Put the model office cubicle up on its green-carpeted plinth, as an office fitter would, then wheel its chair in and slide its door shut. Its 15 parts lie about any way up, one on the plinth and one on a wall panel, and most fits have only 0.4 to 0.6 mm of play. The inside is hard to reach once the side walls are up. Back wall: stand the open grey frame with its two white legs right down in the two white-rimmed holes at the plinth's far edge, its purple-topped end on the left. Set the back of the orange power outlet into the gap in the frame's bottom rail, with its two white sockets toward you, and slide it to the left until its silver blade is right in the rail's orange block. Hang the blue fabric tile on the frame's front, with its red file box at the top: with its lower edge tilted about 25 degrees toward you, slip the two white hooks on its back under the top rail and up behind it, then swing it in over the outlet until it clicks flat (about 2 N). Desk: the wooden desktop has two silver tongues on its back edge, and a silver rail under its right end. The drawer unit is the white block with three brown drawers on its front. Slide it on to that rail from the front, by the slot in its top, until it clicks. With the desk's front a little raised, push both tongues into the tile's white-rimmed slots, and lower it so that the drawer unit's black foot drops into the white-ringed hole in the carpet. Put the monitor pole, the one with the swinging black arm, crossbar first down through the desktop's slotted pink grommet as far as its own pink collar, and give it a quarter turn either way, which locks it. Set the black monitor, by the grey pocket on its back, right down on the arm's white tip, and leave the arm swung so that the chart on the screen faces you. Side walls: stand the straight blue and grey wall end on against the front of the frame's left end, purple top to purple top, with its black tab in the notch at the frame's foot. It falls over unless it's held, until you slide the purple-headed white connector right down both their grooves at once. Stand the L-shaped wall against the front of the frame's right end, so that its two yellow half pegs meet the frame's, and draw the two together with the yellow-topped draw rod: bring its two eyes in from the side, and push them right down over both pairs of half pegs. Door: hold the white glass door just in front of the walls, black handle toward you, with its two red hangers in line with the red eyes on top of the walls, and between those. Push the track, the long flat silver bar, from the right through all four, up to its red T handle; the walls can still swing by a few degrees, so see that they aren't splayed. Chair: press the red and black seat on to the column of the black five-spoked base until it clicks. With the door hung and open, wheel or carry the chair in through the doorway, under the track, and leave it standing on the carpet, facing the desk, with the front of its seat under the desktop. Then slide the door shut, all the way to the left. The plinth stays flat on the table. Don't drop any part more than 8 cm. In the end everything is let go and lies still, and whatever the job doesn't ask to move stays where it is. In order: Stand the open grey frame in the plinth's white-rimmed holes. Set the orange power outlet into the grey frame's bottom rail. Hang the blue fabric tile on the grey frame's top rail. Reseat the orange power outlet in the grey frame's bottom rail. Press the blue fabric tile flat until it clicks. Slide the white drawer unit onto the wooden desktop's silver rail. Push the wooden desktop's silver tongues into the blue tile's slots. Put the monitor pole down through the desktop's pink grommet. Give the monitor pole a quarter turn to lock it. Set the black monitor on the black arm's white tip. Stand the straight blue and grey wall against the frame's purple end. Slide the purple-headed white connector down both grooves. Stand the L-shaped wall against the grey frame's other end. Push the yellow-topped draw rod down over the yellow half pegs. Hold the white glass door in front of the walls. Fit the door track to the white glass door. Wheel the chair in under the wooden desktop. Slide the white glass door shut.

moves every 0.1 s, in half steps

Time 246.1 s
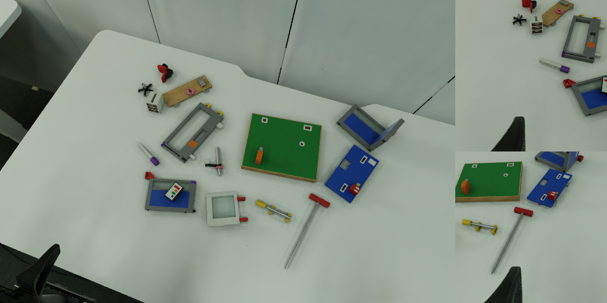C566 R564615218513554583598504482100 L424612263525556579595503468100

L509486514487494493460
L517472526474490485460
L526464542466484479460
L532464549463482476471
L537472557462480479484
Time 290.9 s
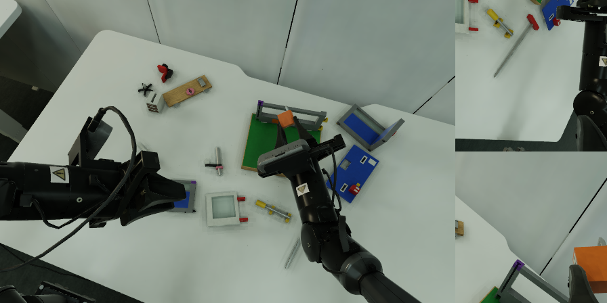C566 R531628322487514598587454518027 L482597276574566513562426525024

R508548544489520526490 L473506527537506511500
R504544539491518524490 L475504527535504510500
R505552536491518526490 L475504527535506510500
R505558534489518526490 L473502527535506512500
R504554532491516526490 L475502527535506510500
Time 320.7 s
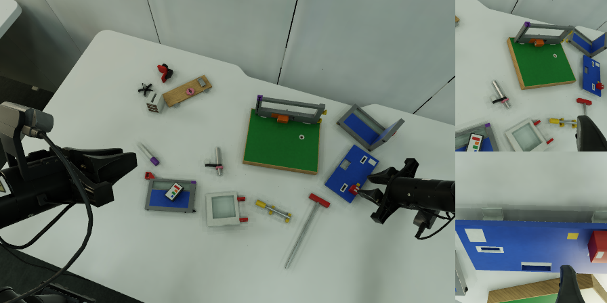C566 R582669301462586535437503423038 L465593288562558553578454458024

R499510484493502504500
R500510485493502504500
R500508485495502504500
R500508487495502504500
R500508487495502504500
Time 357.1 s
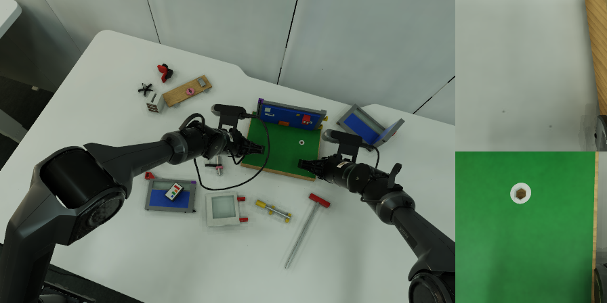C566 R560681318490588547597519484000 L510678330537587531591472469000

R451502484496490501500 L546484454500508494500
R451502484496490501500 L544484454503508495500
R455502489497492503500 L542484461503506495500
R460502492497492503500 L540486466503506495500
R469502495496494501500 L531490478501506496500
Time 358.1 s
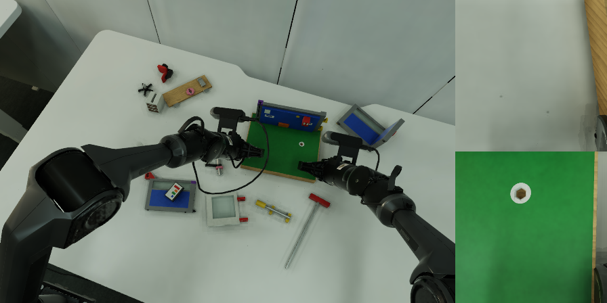C566 R560681316490588547597519484000 L510678328538587531591472469000

R515470493 L482468504
R513474496 L483470507
R514484498 L486480509
R515494500 L484494509
R521500500 L482504508
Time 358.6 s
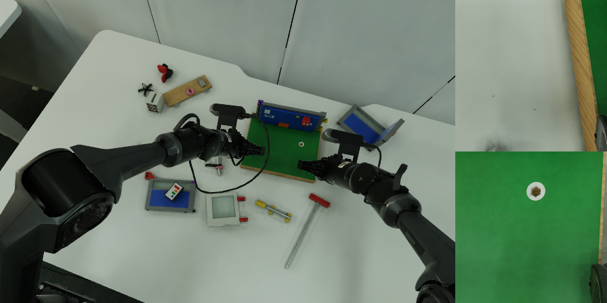C566 R558677315488588546597520486000 L510673328540586531590470467000

R525502500 L482504508
R525504500 L482504508
R523502501 L483504507
R519502500 L487502506
R513502502 L489502506
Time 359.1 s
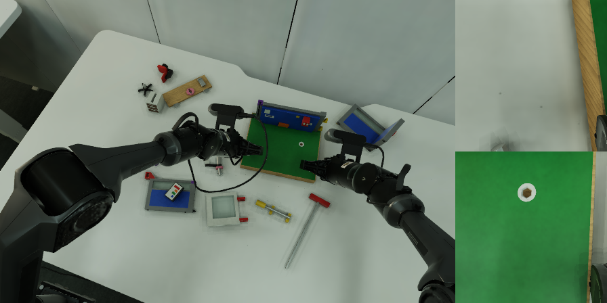C566 R560677315489588546597520485000 L509673328539587531590471468000

R507502502 L494502502
L498500501
hold
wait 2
R492498507508502498538 L492472496502500499500
R485492513515502495538 L486442494503498497500
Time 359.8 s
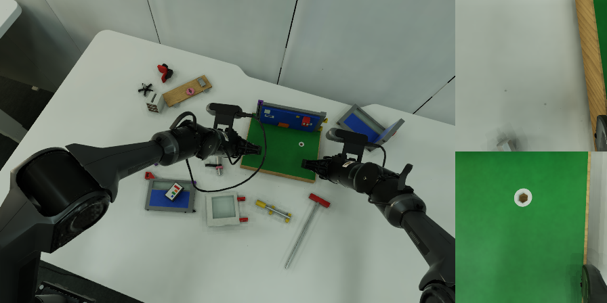C566 R560676316490587547597520485021 L508671327539587531590471468000

R481488521523504495526 L479420494505498494500
R481490512518502496506 L485442499505498494500
R479484513520502496500 L482444495
R480478515521504493500 L477442488503498497500
R478474517525504492500 L474428483503498495500
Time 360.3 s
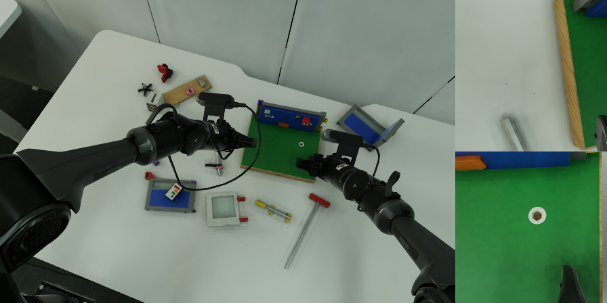C566 R558675319494581558597518486037 L504657326541584534589469468000

R481478512517504495500 L482448491503498495500
R482478510518504496500 L479448488503498495500
R483474507520506496500 L473444481503498495500
R482470510525506492500 L467432477504500492500
R485476507519504494500 L479450486503500495500
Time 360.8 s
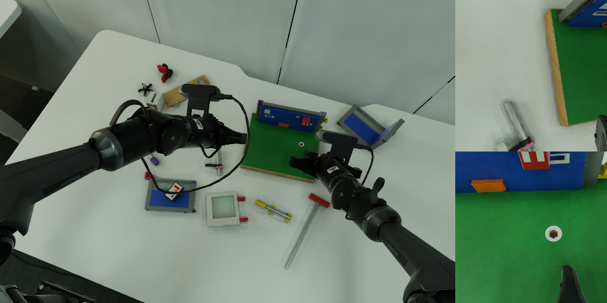C566 R555672322499574568598515485037 L499643323545582537588466467000

R485476507519504494500 L476452483503500495500
R487474506521504493500 L471448476503498495500
R485470507525506492500 L463436470505498494500
R487474506518504496500 L477454480503498495500
R488476510520506496500 L474456477503498495500
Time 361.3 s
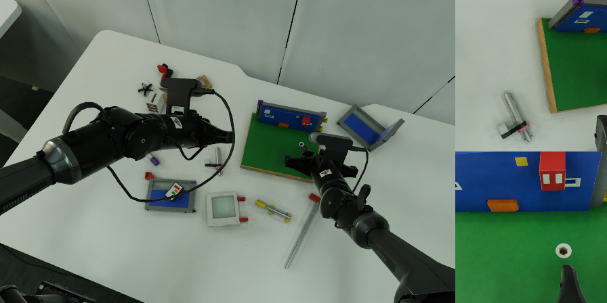C566 R553669324504565576598512485037 L493632318547579540587464466000

R491476511522506495500 L468454470502498493500
R490476514525508492500 L459444463504498492500
R490486507517506495500 L473458475505500494500
R490494509515506495500 L473458473505500494500
R491498511517506493500 L469454468504500492500
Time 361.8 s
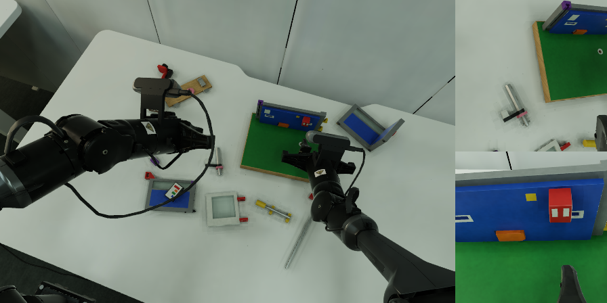C566 R553665327509554583598510482037 L486622312550575543586462465000

R490496516520506491500 L461444462506498492500
R492494513517504493500 L475460474504498492500
R490490516518504492500 L474460472504500492500
R489486518520504491500 L469454468504500492500
R488486521524506490500 L462442460508500491500
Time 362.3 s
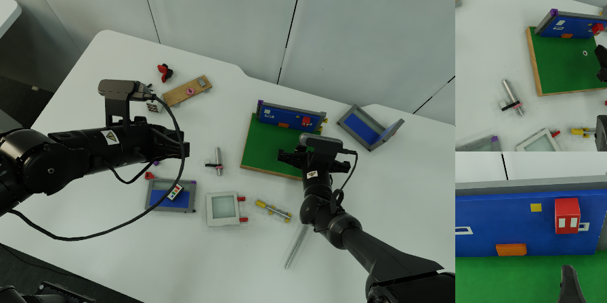C566 R552665330515544588598506481037 L479611305554570546584459464000

R488488516519504494500 L474460472505500494500
R489486512519504494500 L476462470506500494500
R489486512521504493500 L470460463506500492500
R487484512524504490500 L464452459508500491500
R488488510519504494500 L473464469506500492500
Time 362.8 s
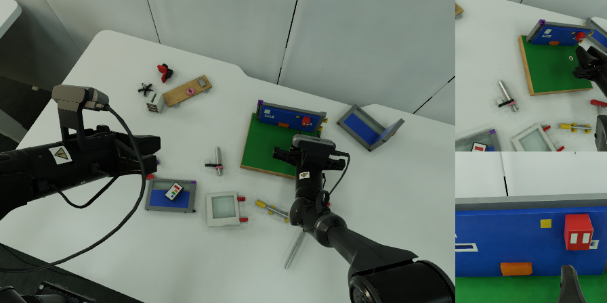C566 R551665333519533593598503479037 L472601297558564550581457461000

R487488506517504495500 L481474473505500494500
R489488504515504495500 L481480473503500495500
R488486502515504495500 L481480474503500495500
R490488501513502496500 L485484478503500495500
R490488501511502496500 L488488483
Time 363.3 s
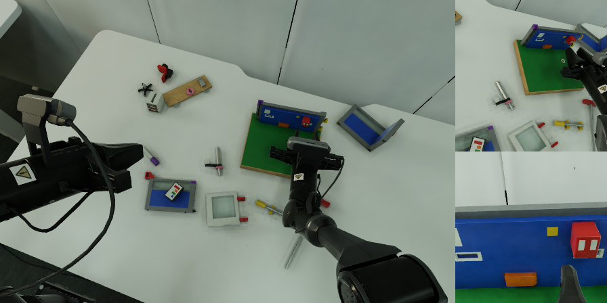C566 R550664334522525594597502477037 L468596291560560552580455459000

R492490501510502497500 L491490486501500497500
R490490501510500497500 L492492488
R490490501508500498500 L493492490501500497500
R490490501508500498500 L493492490
R490490501508500498500 L493492492501500497500
